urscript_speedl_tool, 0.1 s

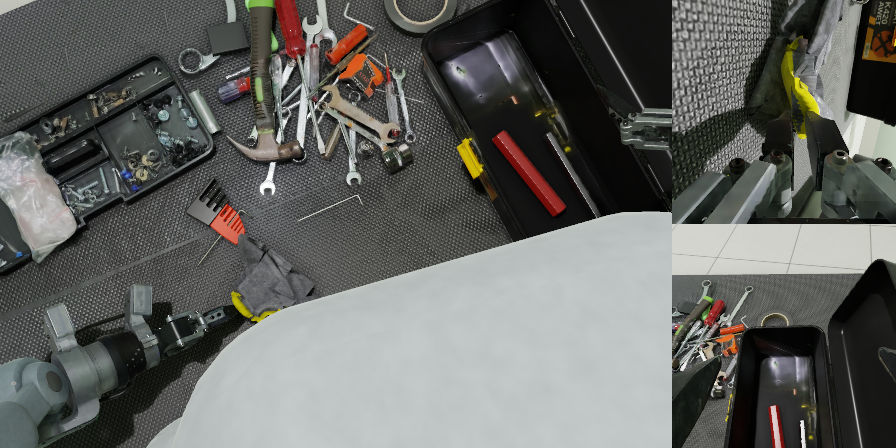R 308 811 289, -39 60 70, 87 0 49, 101. L -136 1142 59, 79 48 38, 42 -88 24, 9. Camera 1186, 0 99 15, 100 0 0

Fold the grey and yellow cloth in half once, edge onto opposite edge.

speedl(in_tool([0.000, 0.000, 0.000, 0.00, 0.00, 0.00]), a=5) # right
rq_move(0) # right
speedl(in_tool([0.003, -0.015, 0.005, 0.00, 0.00, 0.00]), a=5) # left
rq_move(255) # left
